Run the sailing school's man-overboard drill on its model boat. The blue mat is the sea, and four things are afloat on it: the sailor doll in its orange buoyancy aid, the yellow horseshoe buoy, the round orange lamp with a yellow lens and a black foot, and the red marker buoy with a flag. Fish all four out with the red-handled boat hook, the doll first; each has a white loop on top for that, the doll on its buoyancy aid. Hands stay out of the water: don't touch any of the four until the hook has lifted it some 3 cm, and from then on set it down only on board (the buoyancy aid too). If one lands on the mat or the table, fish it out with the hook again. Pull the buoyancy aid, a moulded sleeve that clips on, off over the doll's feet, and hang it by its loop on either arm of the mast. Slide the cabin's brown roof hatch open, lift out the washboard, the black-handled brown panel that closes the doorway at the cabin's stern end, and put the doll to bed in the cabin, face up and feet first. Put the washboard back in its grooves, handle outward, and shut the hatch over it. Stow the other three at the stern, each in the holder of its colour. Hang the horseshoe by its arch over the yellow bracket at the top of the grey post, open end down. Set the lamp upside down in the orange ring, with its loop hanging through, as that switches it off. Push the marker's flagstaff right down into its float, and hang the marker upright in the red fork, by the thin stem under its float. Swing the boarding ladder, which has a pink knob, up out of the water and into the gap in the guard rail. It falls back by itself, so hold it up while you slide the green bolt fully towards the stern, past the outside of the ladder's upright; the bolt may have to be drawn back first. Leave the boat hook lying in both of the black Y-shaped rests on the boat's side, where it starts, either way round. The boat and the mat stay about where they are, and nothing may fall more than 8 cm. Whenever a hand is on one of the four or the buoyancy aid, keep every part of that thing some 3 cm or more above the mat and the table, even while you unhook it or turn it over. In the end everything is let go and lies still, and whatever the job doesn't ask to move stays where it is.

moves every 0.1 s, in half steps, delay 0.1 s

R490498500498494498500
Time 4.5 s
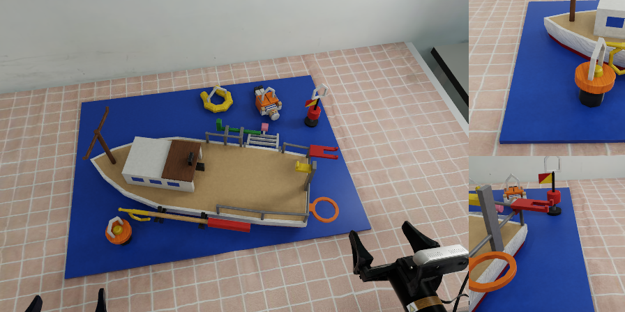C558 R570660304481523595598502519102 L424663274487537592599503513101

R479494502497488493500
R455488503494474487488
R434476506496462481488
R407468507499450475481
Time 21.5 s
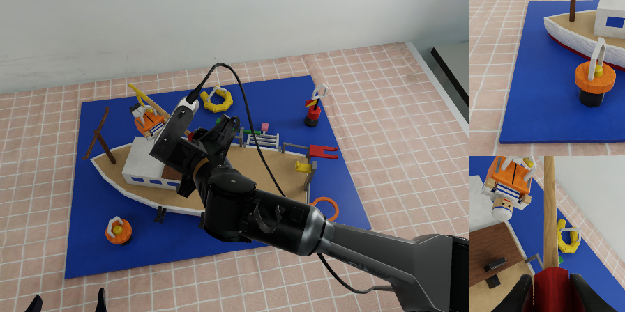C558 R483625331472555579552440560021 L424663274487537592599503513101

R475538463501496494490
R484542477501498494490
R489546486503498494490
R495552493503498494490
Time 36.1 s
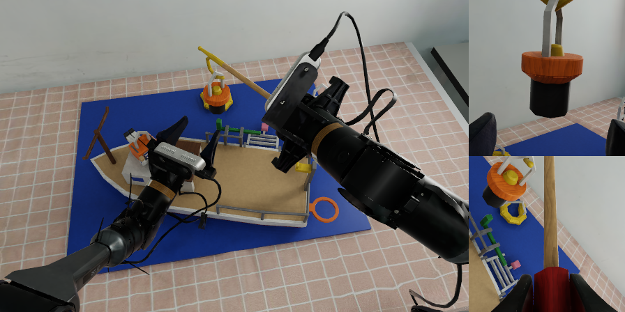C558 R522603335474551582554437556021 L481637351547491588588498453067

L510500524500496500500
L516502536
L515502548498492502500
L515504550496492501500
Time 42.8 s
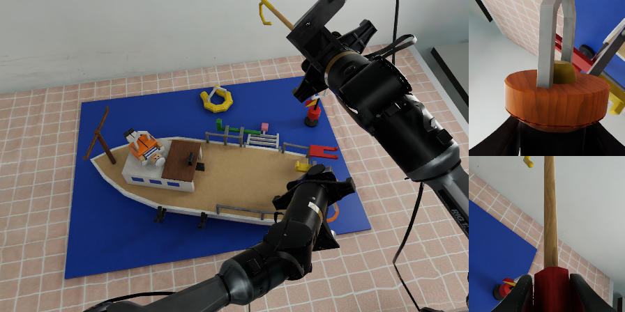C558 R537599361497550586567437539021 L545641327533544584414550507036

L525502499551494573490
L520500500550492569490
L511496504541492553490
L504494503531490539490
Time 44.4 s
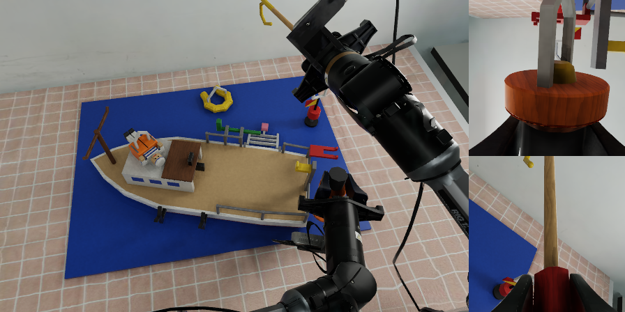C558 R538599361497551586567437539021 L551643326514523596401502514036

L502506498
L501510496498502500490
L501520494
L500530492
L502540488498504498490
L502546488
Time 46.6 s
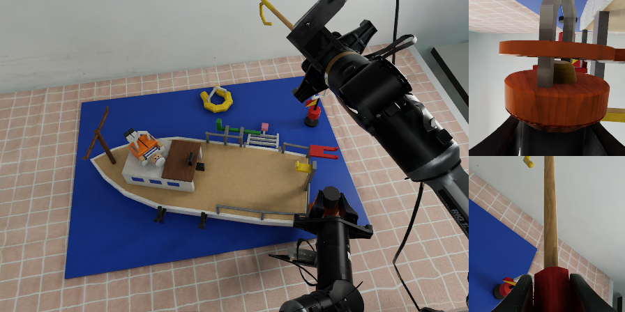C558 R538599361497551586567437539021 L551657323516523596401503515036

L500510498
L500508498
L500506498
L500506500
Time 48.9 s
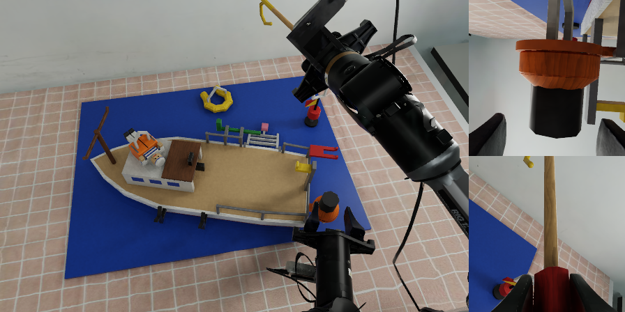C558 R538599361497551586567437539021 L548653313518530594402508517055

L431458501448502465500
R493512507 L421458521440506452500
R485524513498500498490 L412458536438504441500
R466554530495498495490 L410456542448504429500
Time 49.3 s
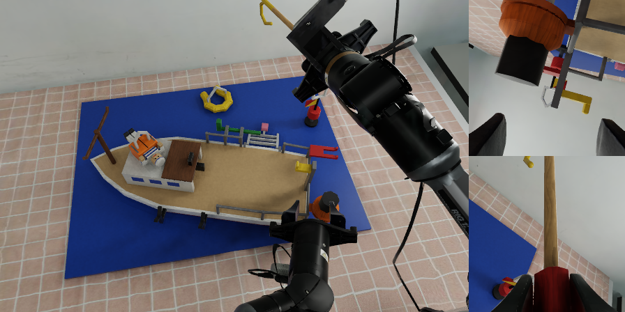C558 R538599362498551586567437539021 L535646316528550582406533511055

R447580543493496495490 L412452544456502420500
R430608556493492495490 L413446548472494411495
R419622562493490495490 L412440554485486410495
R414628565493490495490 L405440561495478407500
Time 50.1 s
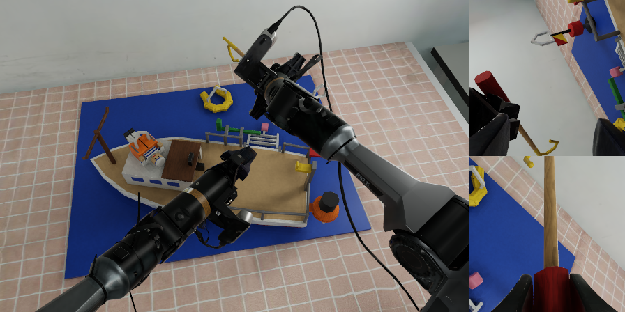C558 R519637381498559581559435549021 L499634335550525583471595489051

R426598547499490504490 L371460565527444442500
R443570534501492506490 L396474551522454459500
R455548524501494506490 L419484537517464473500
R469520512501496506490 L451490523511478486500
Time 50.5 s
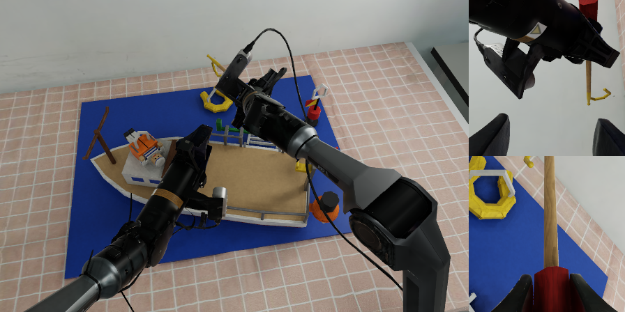C558 R510653387495561579557436552021 L482630343530503595499600497051

R479504504501496504490 L473492513507488493500
R486496499503496505490 L484494507505492497500
R486496497 L489496506503494496500
R487498495 L489496506
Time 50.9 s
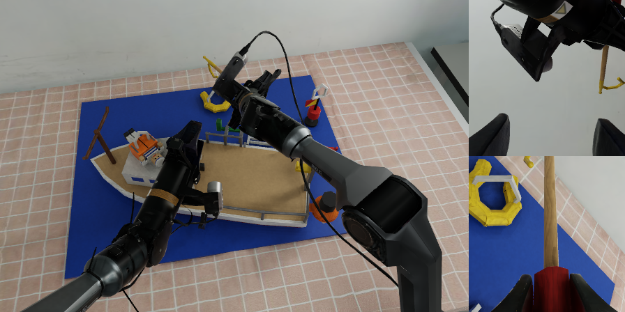C558 R509653388494560580557436552021 L480629343527501596500600499051

R489500494 L491496506
R493500495 L493496505
R494498497 L495496503
R498496498 L496496501
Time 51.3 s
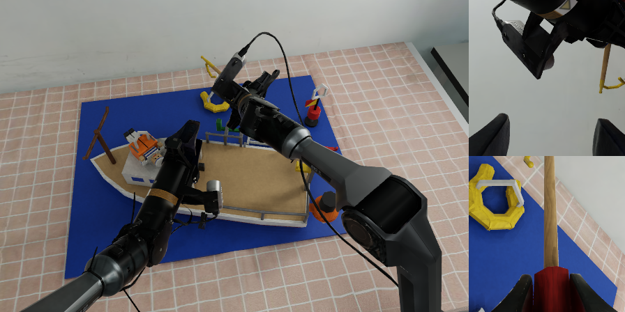C558 R508654388493560580557437552021 L479629344526500597501600499050

R500496500
hold
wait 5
R500508500
R500516502
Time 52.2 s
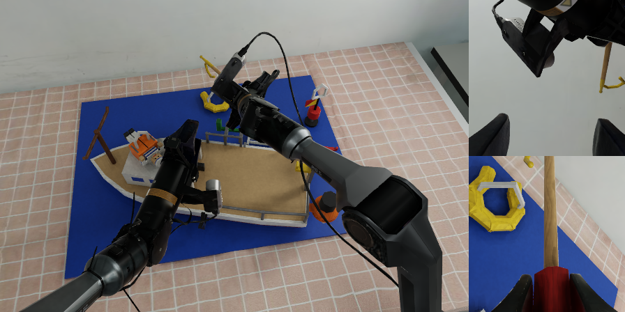C558 R508653388493560580558437552021 L479629344526500597502600499050

R499534504
R499550506498502500490
R498564508
R500572508
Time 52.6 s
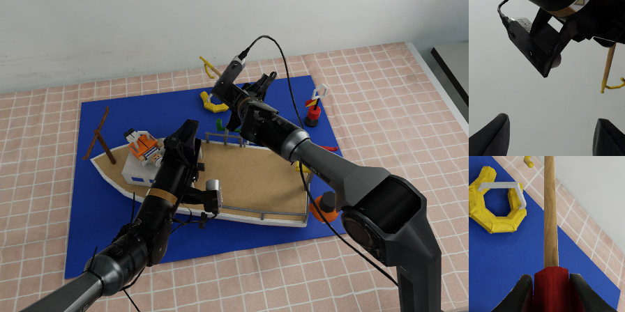C558 R508657388492559581558437551021 L479629344526500597502600499050

R501564506496500499490
R501552504
R501534504
R503522505
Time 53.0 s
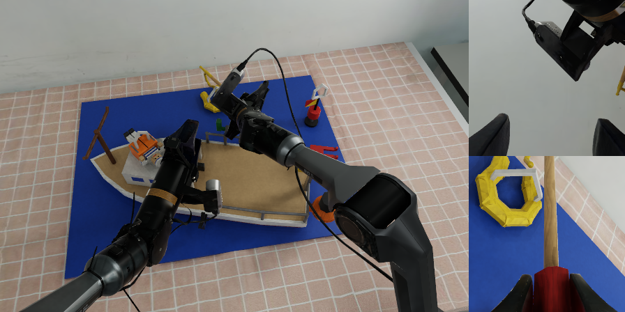C558 R507664389491559580558438552021 L479629344526500597502600499050

R508516502
R511514498
R514514489
R518510483
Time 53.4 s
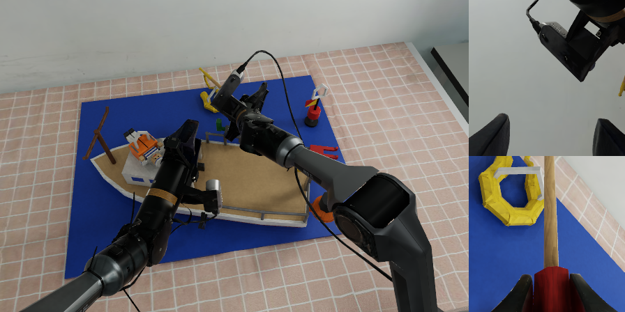C558 R507666388492560580558438553021 L479629344526500597502600499050

R518502479
R519496477
R517494475
R517492475
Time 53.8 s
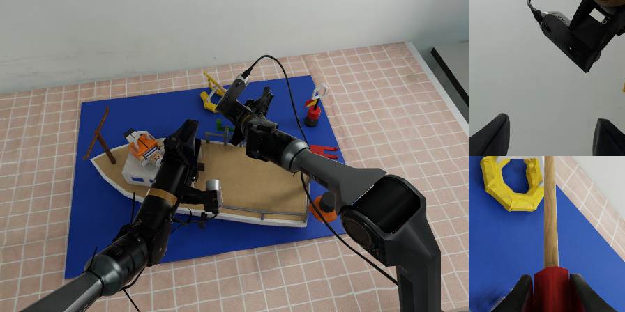C558 R511665384492560580558438553021 L479629344526500597502600499050

R516488479
R514482480
R511472486
R508464489
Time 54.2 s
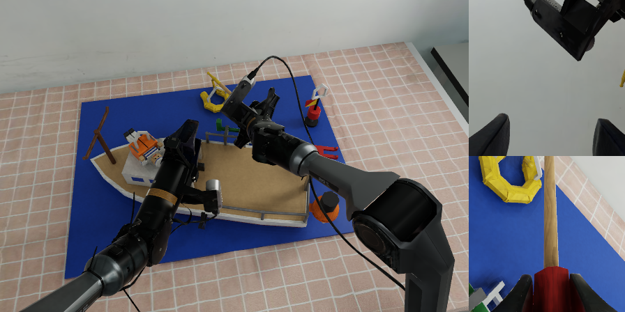C558 R512662382492559580559438552021 L479629344526500597502600499050

R509456494
R509446498
R508440502
R508442502
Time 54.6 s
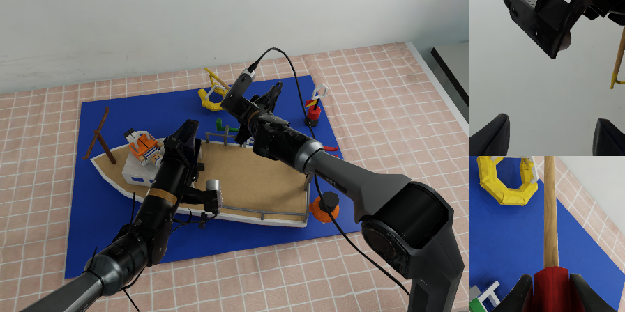C558 R512655381491560580557437553021 L479629344526500597502600499050

R508456502
R506468501
R506482501
R506490501
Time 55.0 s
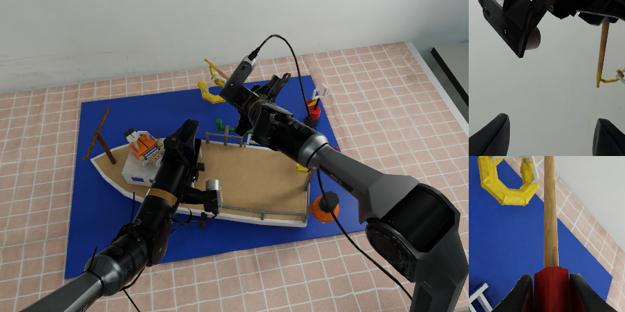C558 R512649381491560580557437553021 L479629344526500597502600499050

R506494499
R506494501
R504494501
R504494501
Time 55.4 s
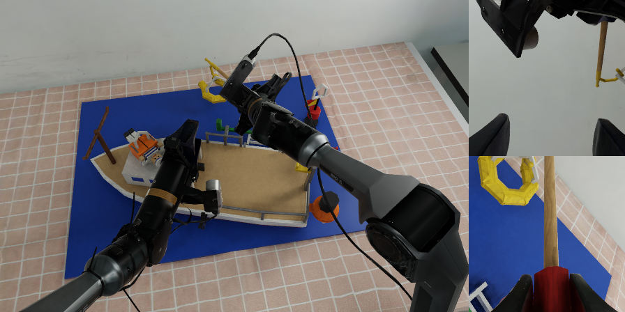C558 R513649381492560580557438553021 L479629344526500597502600499050

R504498501
hold
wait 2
R502490500 L508510512
R502482500 L514518521
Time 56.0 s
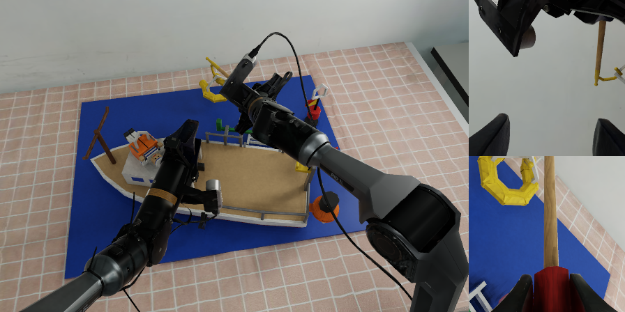C558 R513648381492560579558438553021 L479629344526500597502600499050

R502464490 L525532537
R504448480 L534542547500502500500
R506436460502498500490 L532540545
R505430444 L531534539
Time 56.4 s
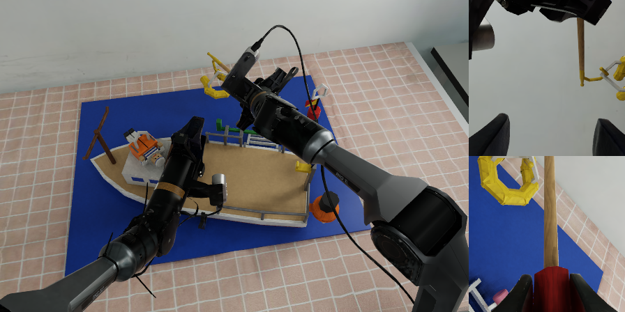C558 R515641379493560580558438552021 L482635351525501597501600499050

R504432427504496501490 L524520523
R504442415 L519510510
R507448410502496498490 L514504501
R511450410502496498490 L514502501
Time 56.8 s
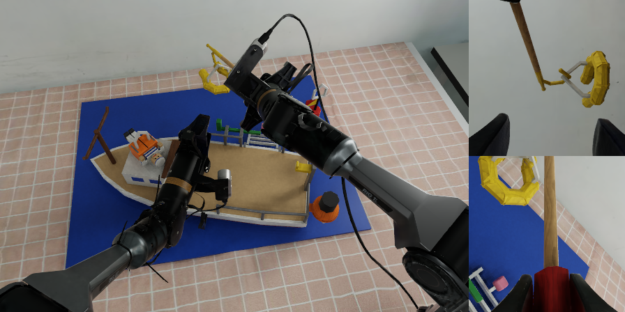C558 R515628366491558581558437552021 L483637354525501597501600499050

R515448411504496499490 L514502501
R517448412505498497490 L512502500
R515452421505498497490 L510502500
R514458429 L506502499
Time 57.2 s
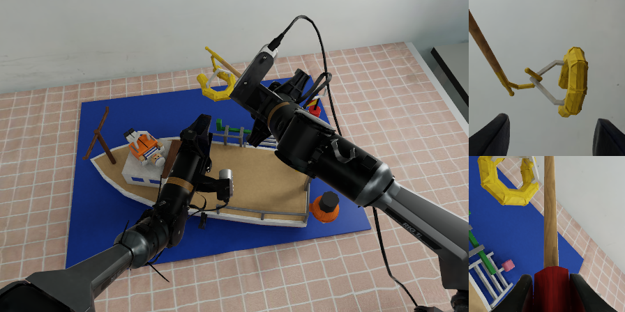C558 R518617352489556582557436551021 L484638354525501597502600499050

R512474449503498496490 L504500499
R509484463
R503496482
R501504494
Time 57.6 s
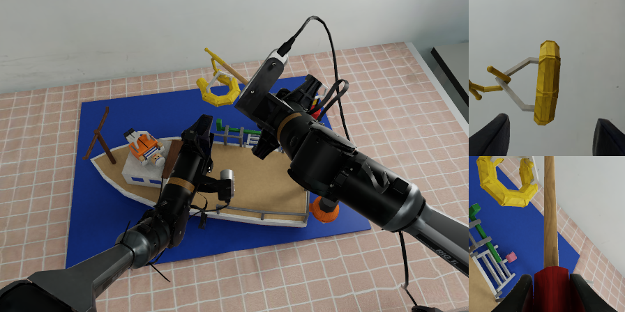C558 R519612344488555583557436551021 L485638354526500597502600499050

R500506500
R498506502
R498506502
R498506502
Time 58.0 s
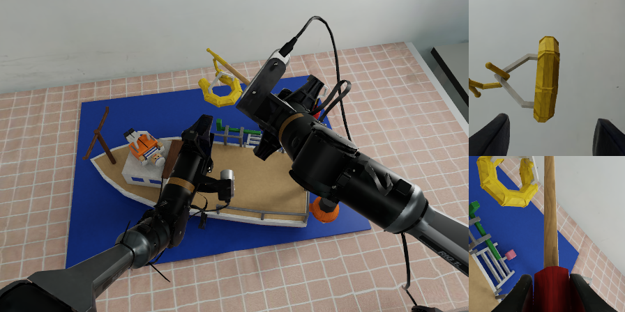C558 R519612344488555583557436551021 L485638354526500597502600499050

R498506502
R498506502
R498504502
R498504502
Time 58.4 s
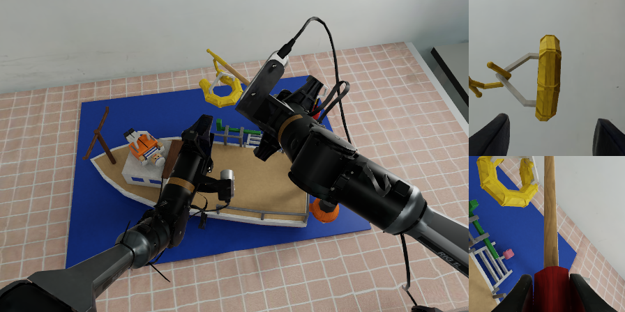C558 R520612344489555583556434551021 L485638354526500597502600499050

hold
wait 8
L503500507
L504498513502498500500
L509496528500496500500
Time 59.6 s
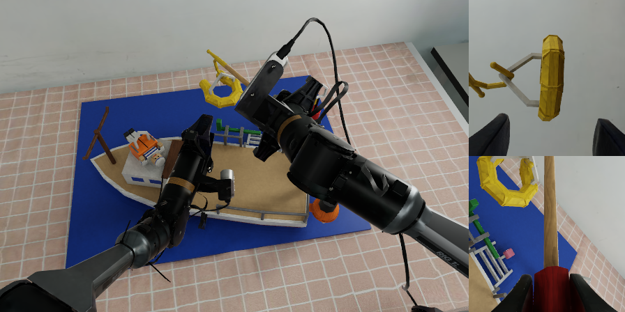C558 R519613344489555583556434551021 L485637354526500597502600500050

L511496541500494502500
L513496551498492502500
L512500553496490501500
L509506540496492501500
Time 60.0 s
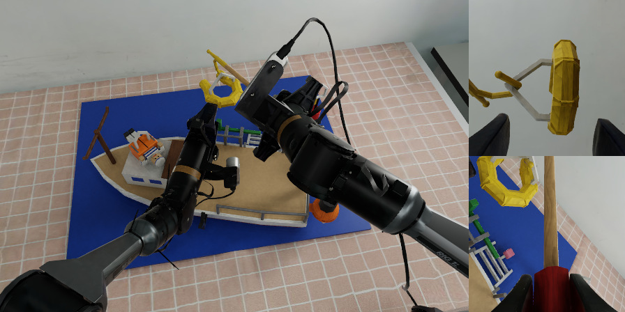C558 R519613344489555583556434551021 L488634362522498597502600502050

L505508536496494501500
L504510531
L504508531
L499508524
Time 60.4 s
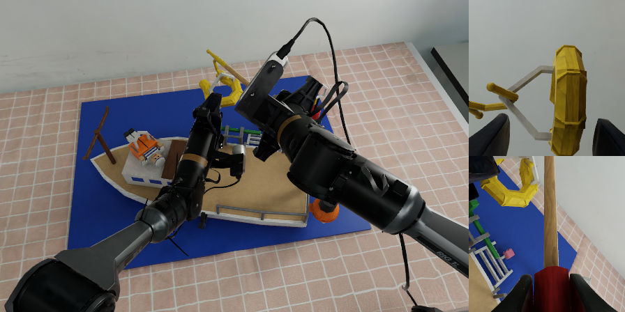C558 R519613344489555583556434551021 L490634366521498598501600502050

L496508522
L496508520
L494510521
L492510521
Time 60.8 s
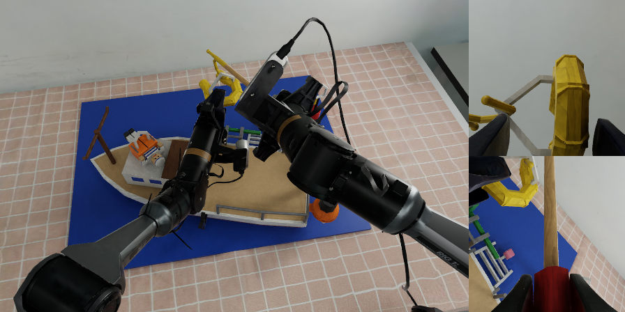C558 R519613344489555583556434551021 L491634369522498598501600501050

L490510520
L492508519
L491508515
L492508509
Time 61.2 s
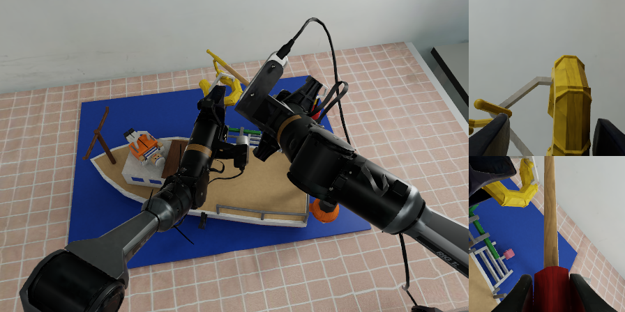C558 R519613344489555583556434551021 L491635371522499598502600501050

L491508506498498502460
L491508506498498502460
L491508506498498502463
L491506506498498500480
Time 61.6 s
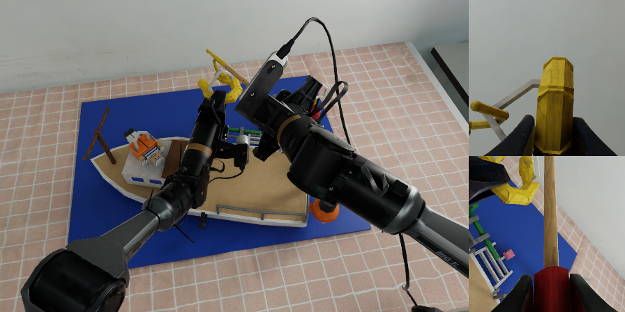C558 R519613344489555583556434551021 L491635371521499598501600501020

L493506505498498500480
L495506503498498500480
L497506504
L498506502
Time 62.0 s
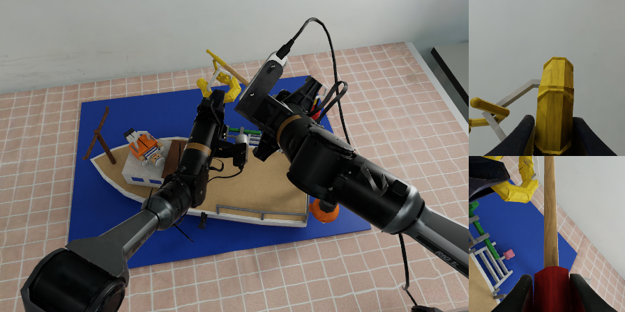C558 R519613344489555583556434551021 L490635372521499598501600501020

L498504502
L498504502
L498504500
L498504500
